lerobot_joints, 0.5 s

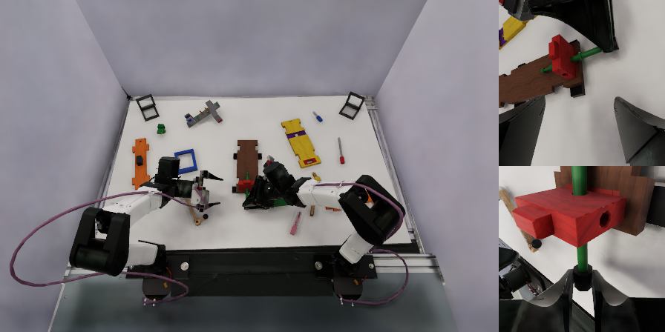R joints 44 93 41 3 -18 57, 209 8 40, 24 66 -71, -2 -73 -68, 19. L joints -12 75 29 -4 67 77, 232 111 97, 5 -95 -30, -88 10 -46, 78. Camera -184 -1 961, 51 1 -86, 0 -100 -1
{"right_j1.pos": 44.3, "right_j2.pos": 93.4, "right_j3.pos": 41.3, "right_j4.pos": 3.2, "right_j5.pos": -18.2, "right_j6.pos": 57.3, "right_grip.pos": 21, "left_j1.pos": -12.1, "left_j2.pos": 75.2, "left_j3.pos": 28.8, "left_j4.pos": -4.4, "left_j5.pos": 67.3, "left_j6.pos": 77.3, "left_grip.pos": 83}

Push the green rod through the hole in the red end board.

{"right_j1.pos": 44.2, "right_j2.pos": 93.6, "right_j3.pos": 41.2, "right_j4.pos": 3.8, "right_j5.pos": -17.8, "right_j6.pos": 57.2, "right_grip.pos": 37, "left_j1.pos": -12.1, "left_j2.pos": 75.2, "left_j3.pos": 28.8, "left_j4.pos": -4.4, "left_j5.pos": 67.3, "left_j6.pos": 77.3, "left_grip.pos": 84}
